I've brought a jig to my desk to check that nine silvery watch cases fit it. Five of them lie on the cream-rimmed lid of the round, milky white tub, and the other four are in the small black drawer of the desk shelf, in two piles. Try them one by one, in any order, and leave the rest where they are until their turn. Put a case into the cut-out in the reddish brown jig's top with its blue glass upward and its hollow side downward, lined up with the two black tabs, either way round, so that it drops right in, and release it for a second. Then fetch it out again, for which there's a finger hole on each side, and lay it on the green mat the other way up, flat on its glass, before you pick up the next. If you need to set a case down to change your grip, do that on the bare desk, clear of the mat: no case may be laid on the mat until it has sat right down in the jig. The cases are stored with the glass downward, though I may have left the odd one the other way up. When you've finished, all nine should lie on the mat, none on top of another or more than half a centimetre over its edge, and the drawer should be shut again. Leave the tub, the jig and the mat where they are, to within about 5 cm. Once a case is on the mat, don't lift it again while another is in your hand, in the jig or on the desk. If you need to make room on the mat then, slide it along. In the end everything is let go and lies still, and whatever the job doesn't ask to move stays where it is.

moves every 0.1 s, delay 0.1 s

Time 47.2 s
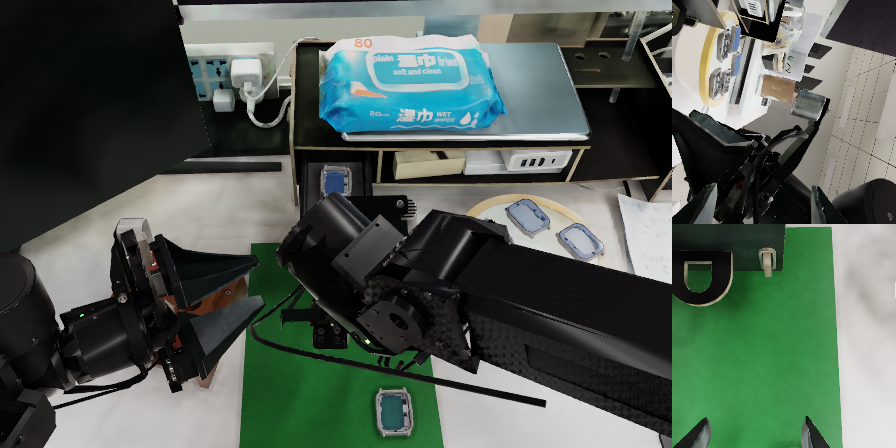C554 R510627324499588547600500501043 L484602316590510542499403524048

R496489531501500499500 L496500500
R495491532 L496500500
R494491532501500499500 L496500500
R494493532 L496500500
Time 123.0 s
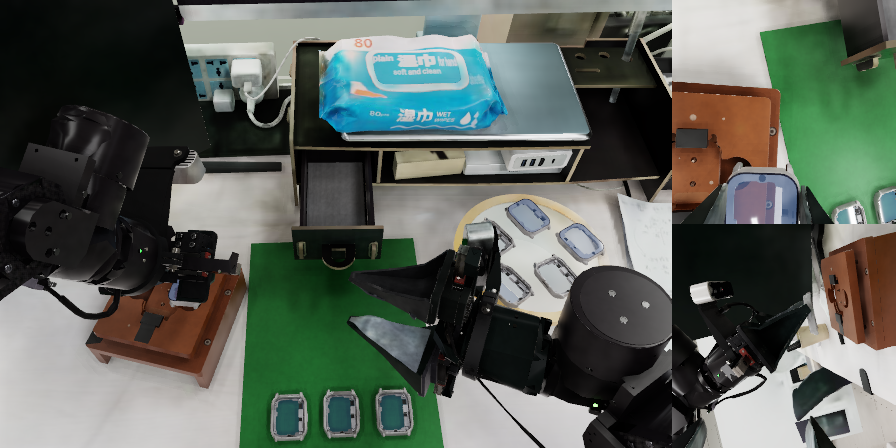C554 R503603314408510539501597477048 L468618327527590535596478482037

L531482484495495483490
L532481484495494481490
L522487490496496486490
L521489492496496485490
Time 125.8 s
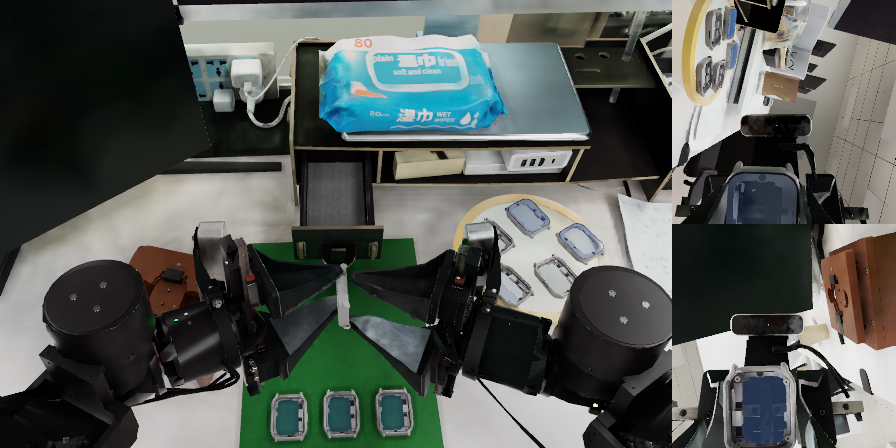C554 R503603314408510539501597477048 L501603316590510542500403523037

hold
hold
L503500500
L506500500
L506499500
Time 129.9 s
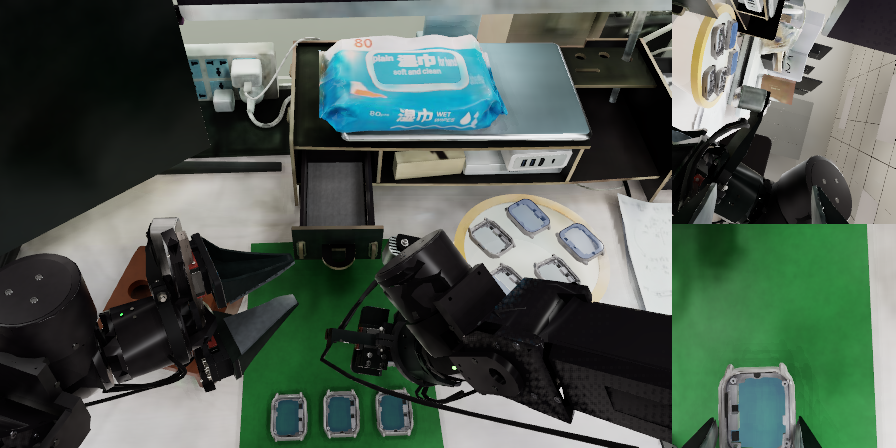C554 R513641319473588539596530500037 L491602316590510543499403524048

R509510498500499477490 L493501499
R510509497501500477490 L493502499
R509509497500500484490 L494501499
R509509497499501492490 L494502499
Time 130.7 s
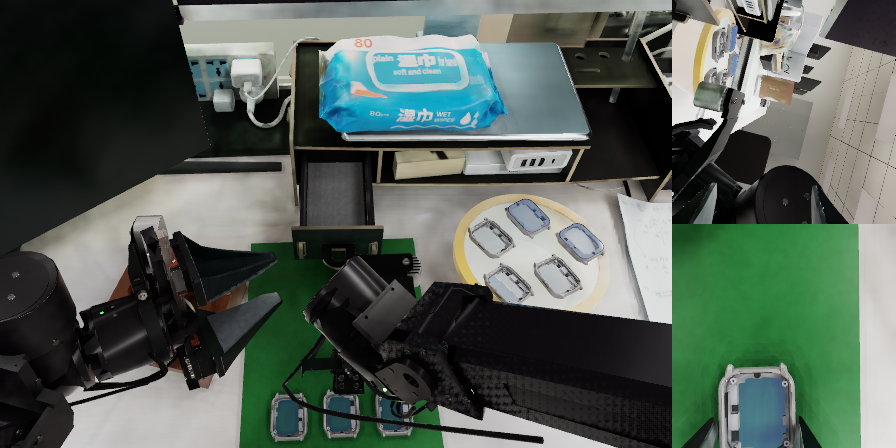C554 R514647319497591542600501504037 L488602317590509543499403524048

R506501499 L499502499
R506501498
R505501498
R504501498
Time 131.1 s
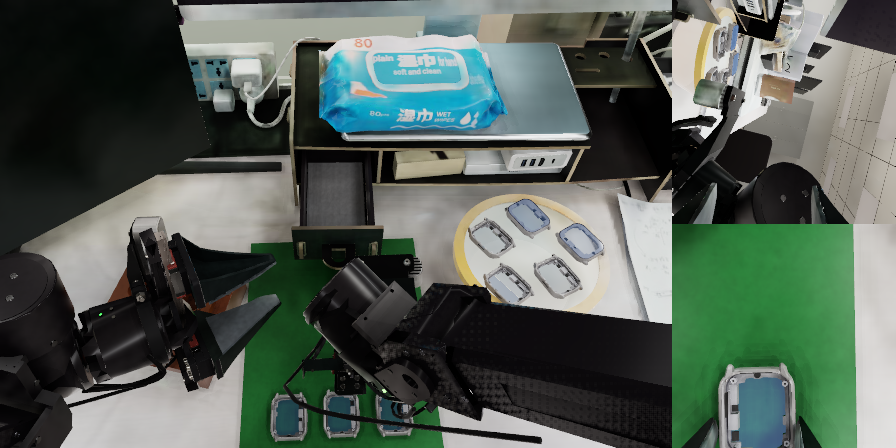C554 R515647319499591542600500503037 L487602316590509542499403523048

R502500499
hold
R501500500500500500514
R501500500500500500510
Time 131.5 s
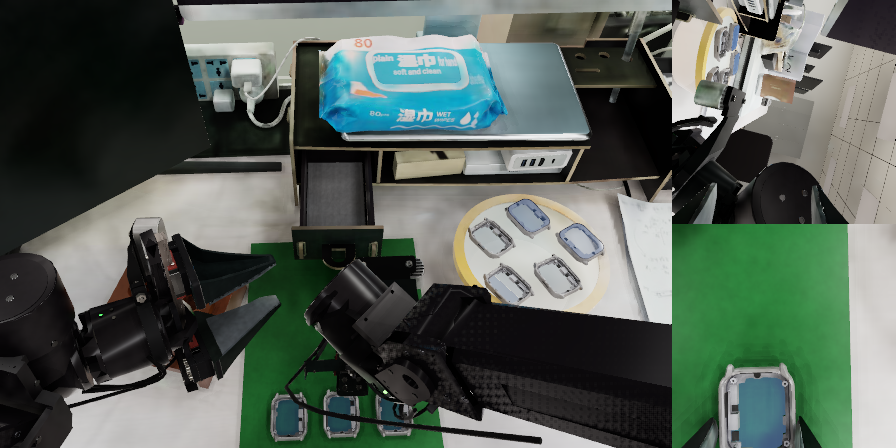C554 R515647318500591542600499503038 L487602316590510542499403524048

R500500500500500500505
hold
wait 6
R499489500501500500500 L494500499
R499478500503500500500 L488500499
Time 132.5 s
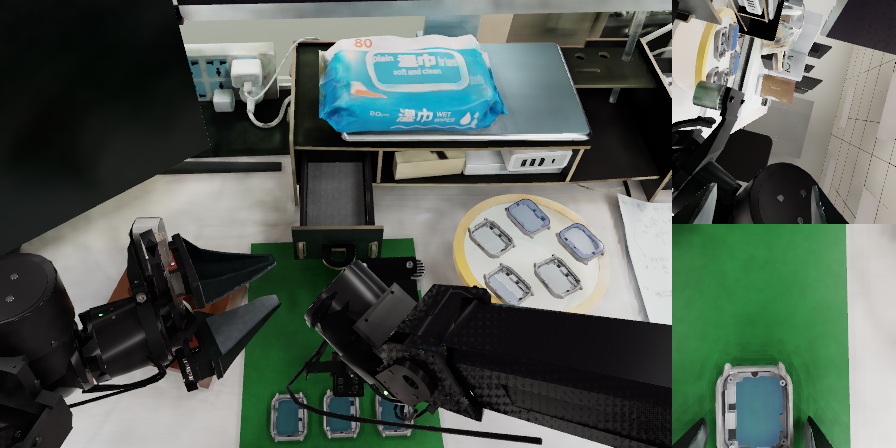C554 R515647318500591541600499502046 L487603316590510542499403523048

R495468507511500500500 L484499499
R491466513517500500500 L484499499
R486470520520500500500 L484500499
R483472526521500500500 L484500499
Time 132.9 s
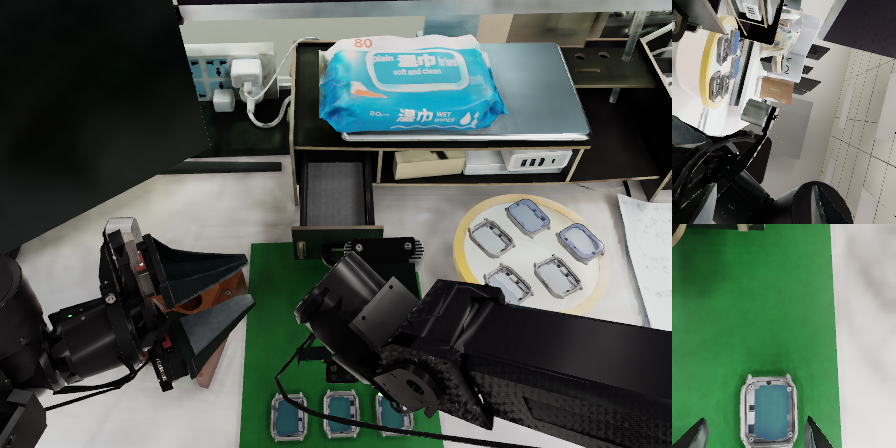C554 R513637321500584554600499502046 L481602316590509543499403523048

R481476530521500500500 L485500498
R480481531521500500500 L486500498
R482486533521500499500 L488501498
R484488535521500499500 L489501499
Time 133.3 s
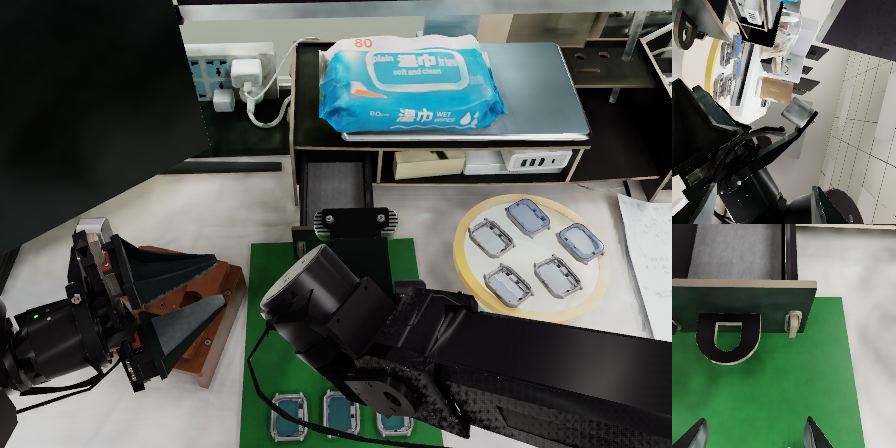C554 R506629332499567574600499502046 L475602316590509543499403523048

R490492533517499500500 L490500499
R495496529512499500500 L491500499
R499498524507500500500 L492499499
R499499519503500500500 L493499499
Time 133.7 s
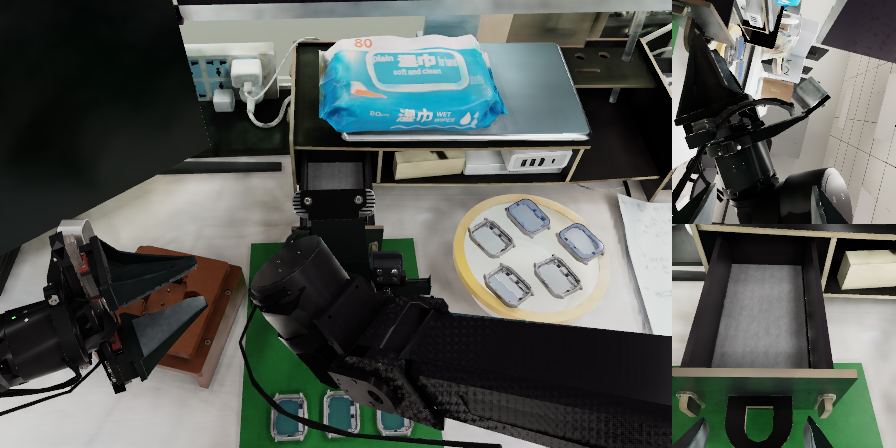C554 R502627343498553585600499503046 L471602316590509543499403523048

R498497522 L493499499
R497498527 L492499500
R498499534 L493499500
R498499538 L493498500
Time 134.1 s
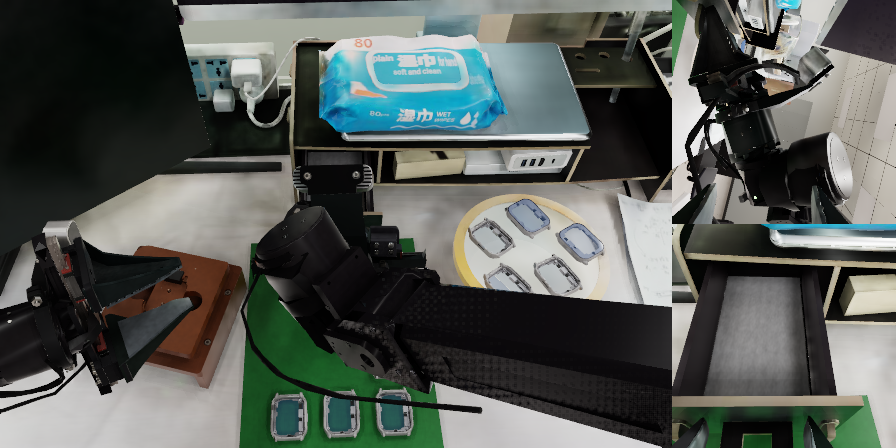C554 R502627352499551586600499502046 L468603316590509543499403523048

R498499528 L496499499
R498499525 L496499499
R498500524 L496498499
R499500525 L496499500
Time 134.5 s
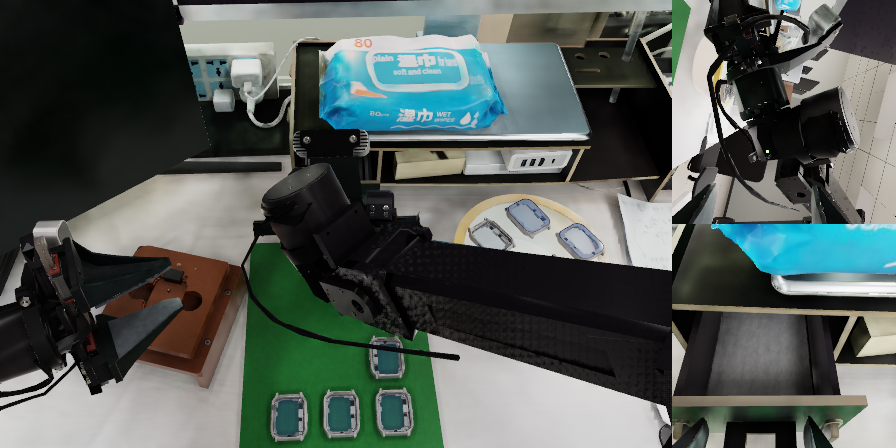C554 R501627363499551586600499502046 L466603316590509542499403523048

R499500520 L497499500
R498500516 L498498500
R498500513 L500499500
R498500511
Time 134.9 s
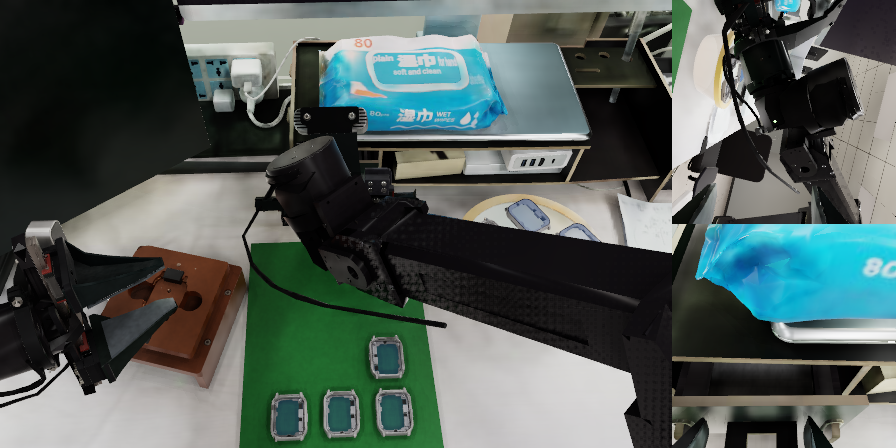C554 R501627370499551586600499502046 L465603316590509542499403523048

R498500510
R498500509
R498500509
R498500509
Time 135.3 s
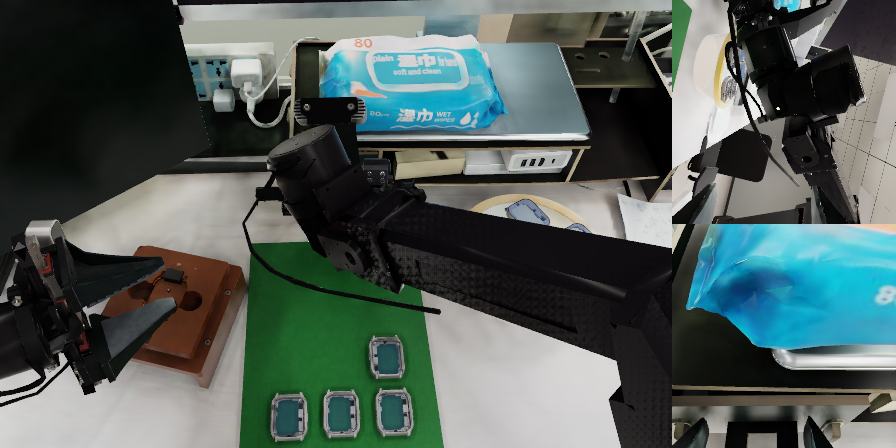C554 R501627373499551586600499502046 L465602316590509542499403523048

R498500507
R498500504
R498500503
R498500503
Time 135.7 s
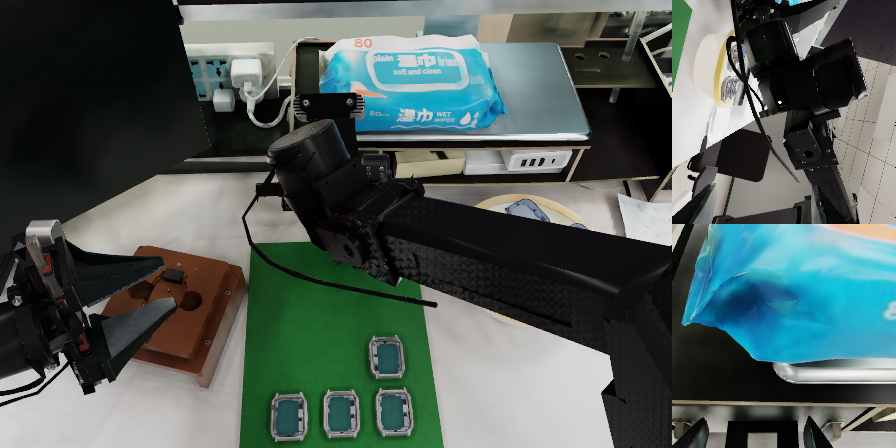C554 R501628374499552585600498502046 L465602316590509542499403524048

R498500503
R498499503
R499499503
R499498503
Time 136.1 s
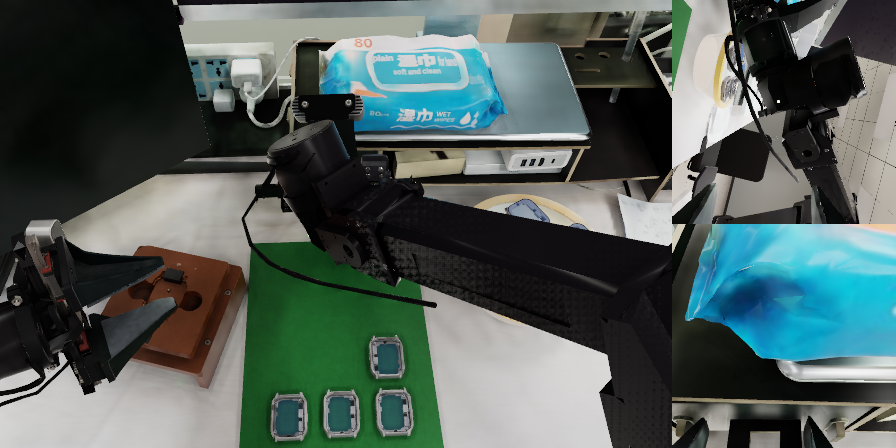C554 R501628374498552585600498503046 L465602316590509542499403523048

R500498503
R500498502
R500498502
R501498502
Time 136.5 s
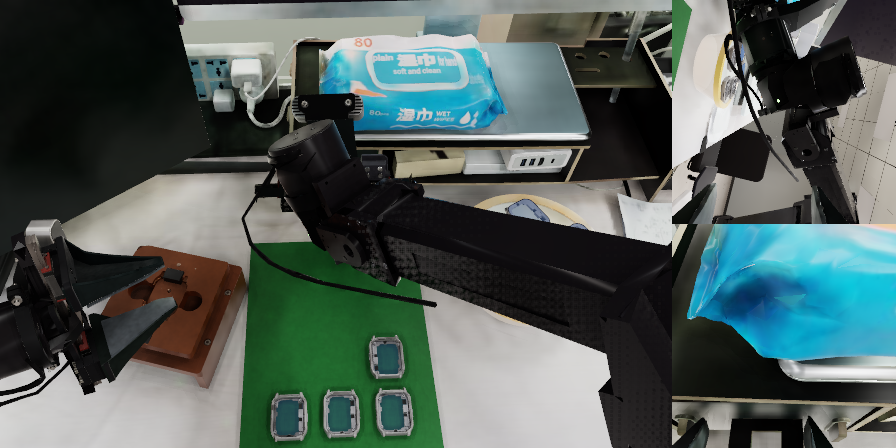C554 R500628375498552585600499504046 L465602316590509542499403523048

R500498501
R501498501
R501498501
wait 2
R503497490499499499500
R506495480497497499500
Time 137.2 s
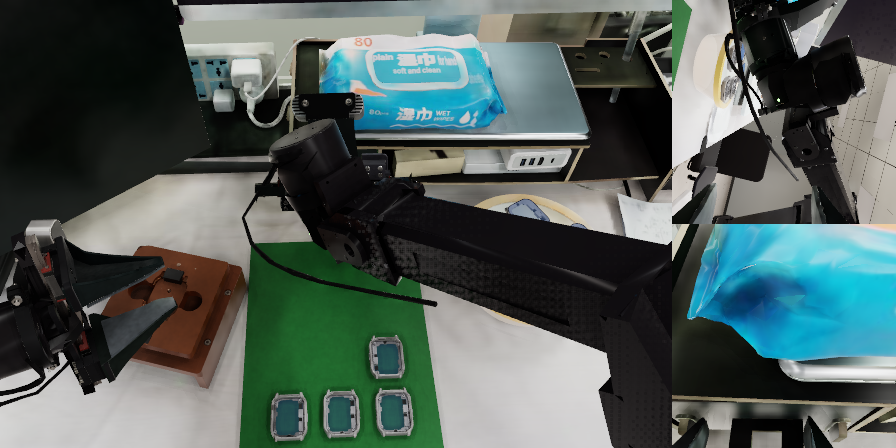C554 R500628375497552585600500504046 L465602316590509542499403523048

R515496471492494497500
R520498467489491497500
R523503468488491496500
R525506468487491495500
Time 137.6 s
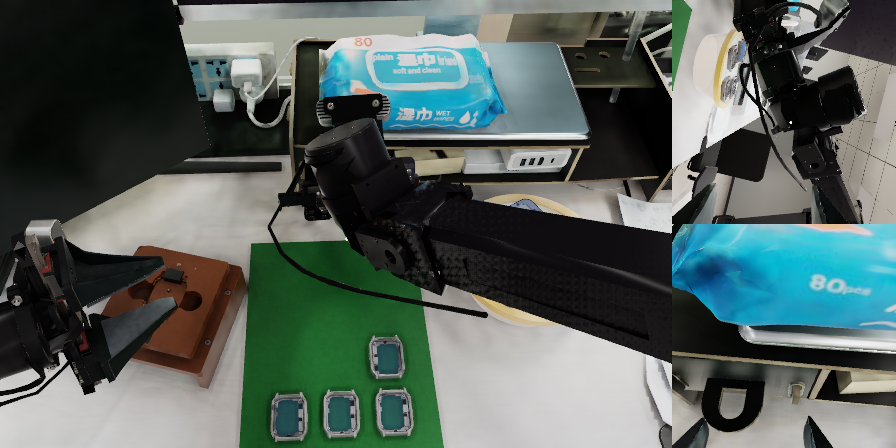C554 R508625368492557582599500510046 L465602316590509542499403523048

R525507465487490495500
R524506465487490495500
R525506465487490495500
R526507464486490495500
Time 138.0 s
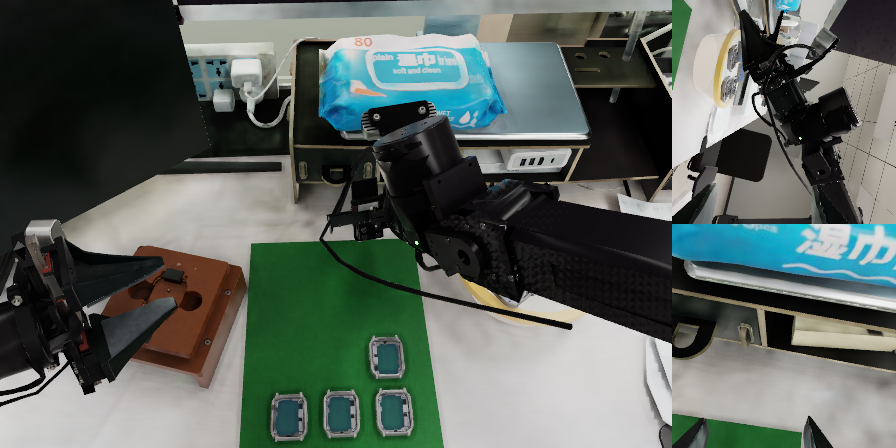C554 R519624359486566574598498520046 L465602316590509542499403523048

R526508464486490495500
R526509464486489495500
R527510463485489495500
R526509463485490495500
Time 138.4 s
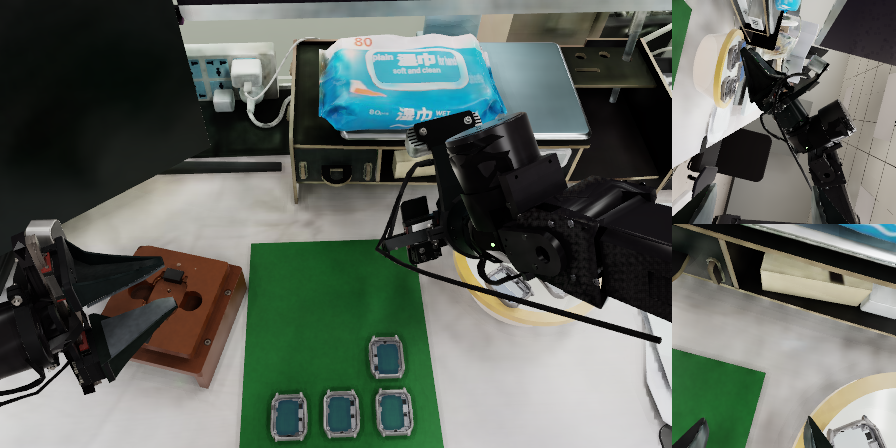C554 R530624350481575564595498531046 L465602316590509542499403523048

R525509463485490495500
R522510465486490496500
R519511468487491496500
R514510471489493497500
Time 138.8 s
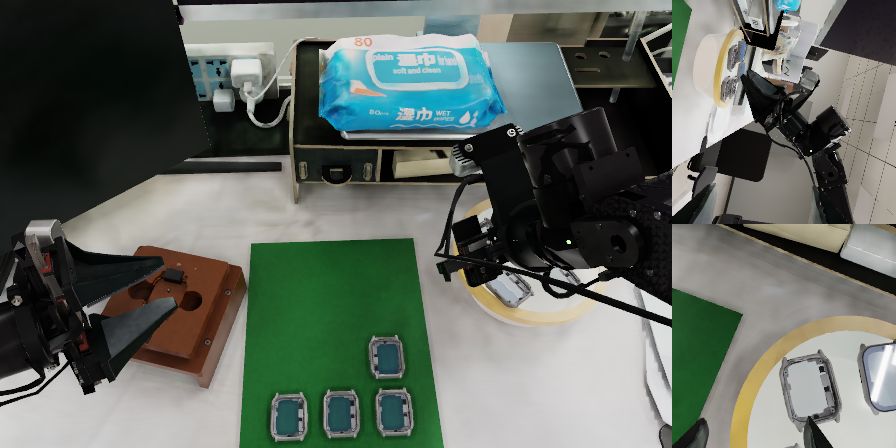C554 R540624342478582553591498541046 L465602316590509542499403523048

R509509475490494497500
R507509477490494497500
R506510479490494498500
R505508480491495498500
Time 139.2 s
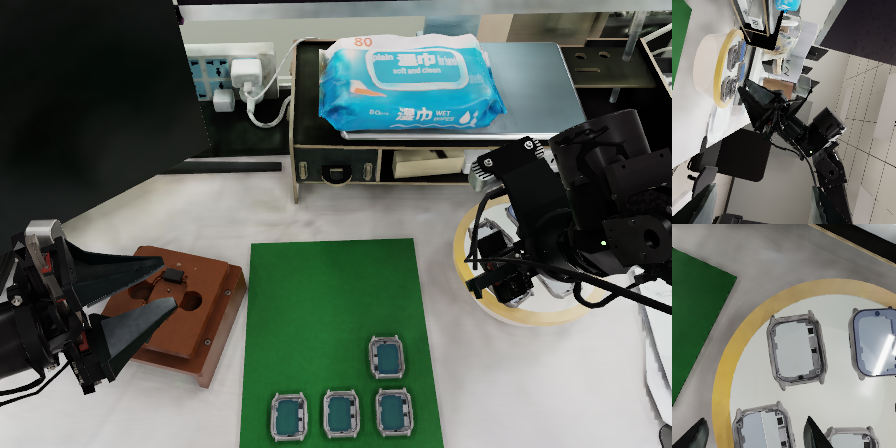C554 R545626338478586546589498546046 L465602316590509542499403523048

R504507482492495498500
R503507482492495498500
R504507482491496499500
R503507482491496499500
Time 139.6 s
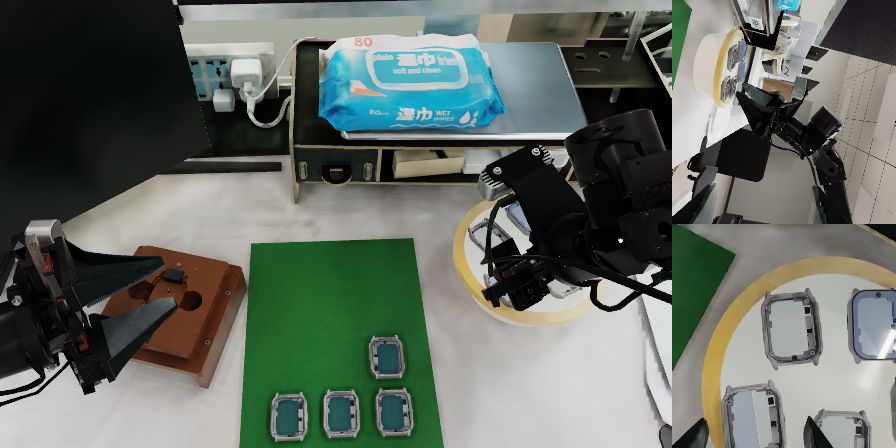C554 R547627336477588541587499550046 L465602316590509542499403523048

R501506483492497499500
R499506485493497499500
R498506486494498499500
R497506487495499499500
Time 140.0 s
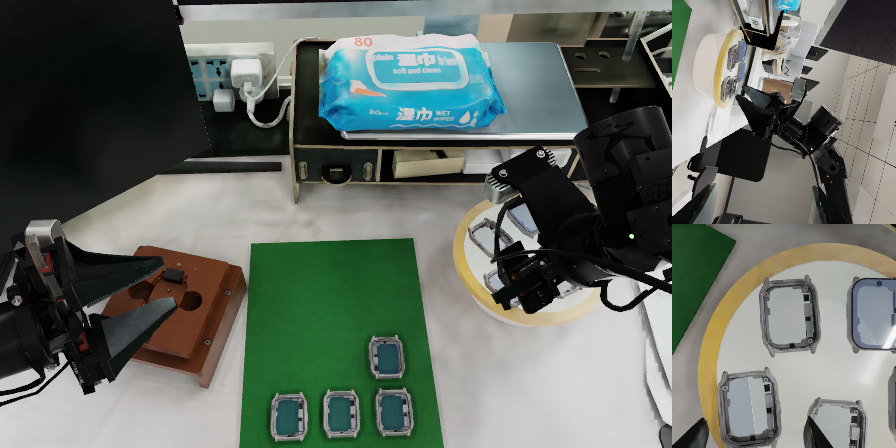C554 R549627335477589538586500552046 L465602316590509542499403523048

R497506487494499499500
R498506487494499499500
R499505489496499499500
R499503494
